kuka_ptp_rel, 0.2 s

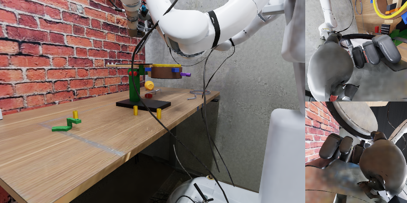R joints -6 -38 -36 -76 11 50 41, 547 -6 440, -5 71 -70, -63 -57 -53, 24, tips -64 -146 228, -60 -176 227, -30 -140 134, -6 -137 139, 10 -146 127. L joints 24 30 5 -119 -13 63 -55, 519 45 418, -40 -89 -19, 75 -21 -63, 14, tips -55 158 215, -55 182 216, -28 153 120, -7 157 116, 12 161 110. Camera 28 820 242, 52 -83 -22, -85 -53 0

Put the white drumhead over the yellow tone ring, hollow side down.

R: PTP_REL {A1 -0.01, A2 -0.04, A3 -0.03, A4 -0.08, A5 -0.06, A6 -0.02, A7 -0.06}
R: GRIP(0.0)
R: SET_thumb({thumb_x 6.1, thumb_y -8.7, thumb_z -3.7})
R: SET_index({index_x 3.1, index_y 9.1, index_z -3.8})
L: PTP_REL {A1 0.00, A2 0.03, A3 -0.01, A4 -0.11, A5 0.09, A6 0.04, A7 0.10}
L: GRIP(0.0)
